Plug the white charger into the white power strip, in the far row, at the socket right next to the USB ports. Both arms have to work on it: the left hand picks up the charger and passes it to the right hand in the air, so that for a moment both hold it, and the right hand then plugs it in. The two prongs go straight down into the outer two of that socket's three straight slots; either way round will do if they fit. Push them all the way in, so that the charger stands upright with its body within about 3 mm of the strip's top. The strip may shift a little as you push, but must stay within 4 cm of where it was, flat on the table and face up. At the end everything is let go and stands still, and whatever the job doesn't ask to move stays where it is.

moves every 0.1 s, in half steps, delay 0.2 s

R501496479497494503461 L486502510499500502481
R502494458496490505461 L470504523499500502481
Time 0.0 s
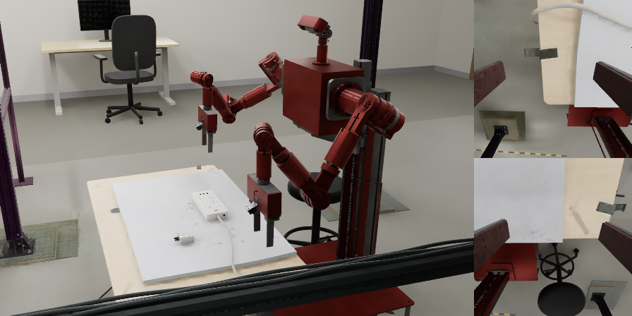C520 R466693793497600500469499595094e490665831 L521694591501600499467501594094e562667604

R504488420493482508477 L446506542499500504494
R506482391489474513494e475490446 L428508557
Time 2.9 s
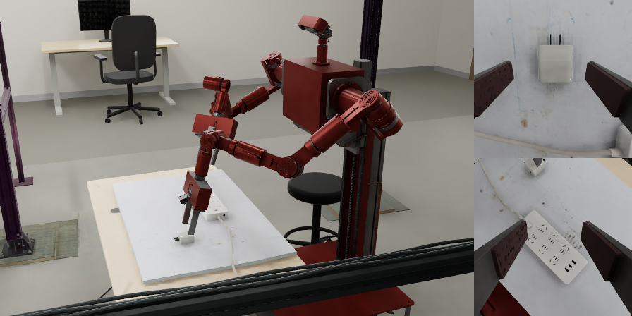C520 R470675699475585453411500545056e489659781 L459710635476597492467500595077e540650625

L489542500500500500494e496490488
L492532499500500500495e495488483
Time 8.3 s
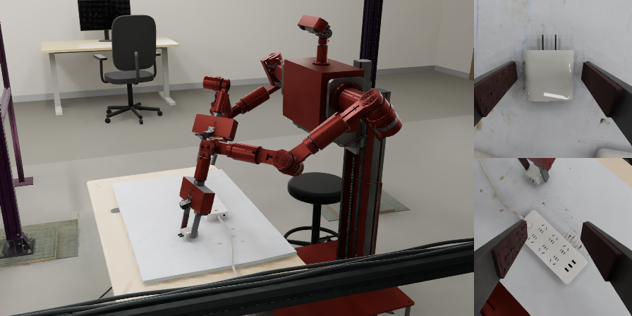C520 R470675699476585453411500545056e489659781 L458720642478597487449500586066e538646628

L500502500500500500460
L500500500500500500460
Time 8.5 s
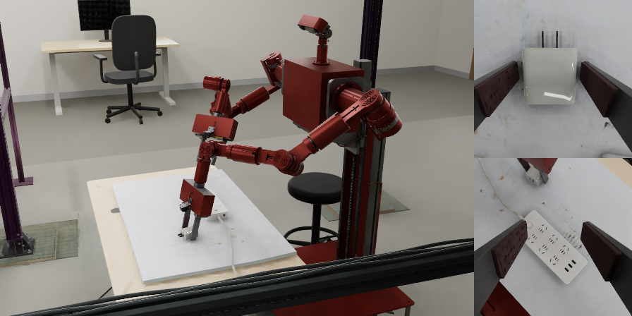C520 R470675699476585453411500545056e489659781 L458721643478597487449500586048e538646628

L500500500500500500460
L500500500500500500460
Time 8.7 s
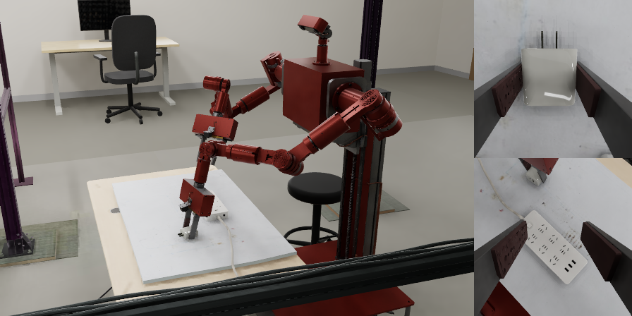C520 R470675699476585453411500545056e489659781 L458721643478597487450500586047e538646628

L501500498500500500460
hold
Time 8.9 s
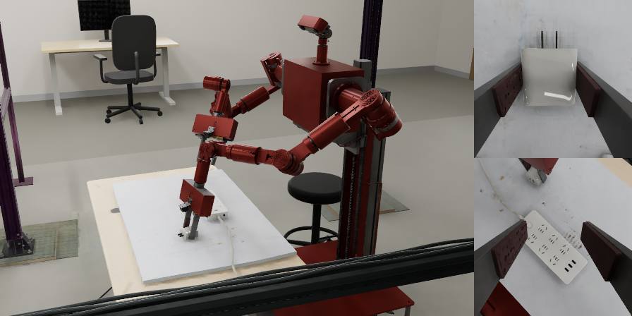C520 R470675699476585453411500545056e489659781 L458721643478597487450500586047e538646628

hold
hold
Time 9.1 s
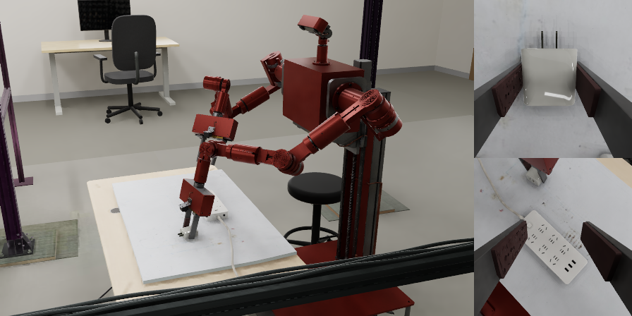C520 R470675699476585453411500545056e489659781 L458721643478597488450500586047e538646628

hold
L505480504
L509460510502498501490
L511454517523480500490
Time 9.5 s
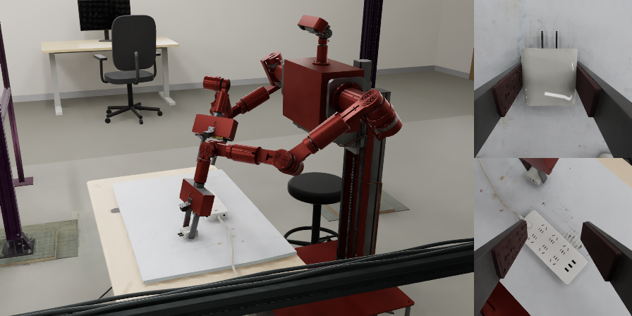C520 R470675699476585453411500545056e489659781 L459718644478597488450499586047e538646627

L511450523542462501490
L511452528547458500490
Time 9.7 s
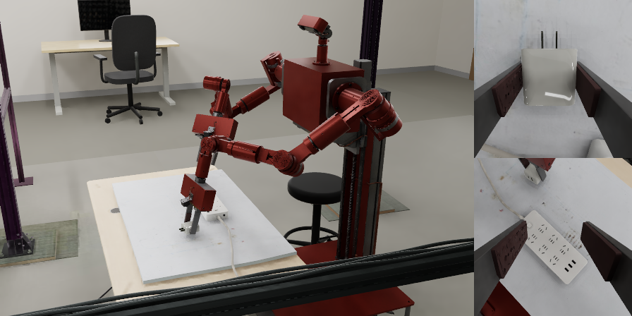C520 R470675699476585453411500545056e489659781 L460712647478598497441489580047e538646624

L512458532549458501490
L510464536549458501490e526530465
